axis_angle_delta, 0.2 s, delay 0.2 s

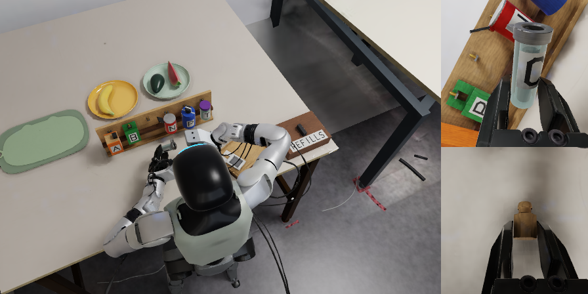R 278 -44 51, 8 72 -69, 99 -11 0, 21. L 330 40 89, 90 -42 -7, -27 -43 -86, 24. Camera -331 101 1104, 49 -21 -84, -38 -93 1

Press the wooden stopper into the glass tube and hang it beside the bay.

right position: -0.8 -0.2 7.6; rotation: -0.81 0.25 -0.53 23.8; gripper: 0.0
left gripper: 0.0
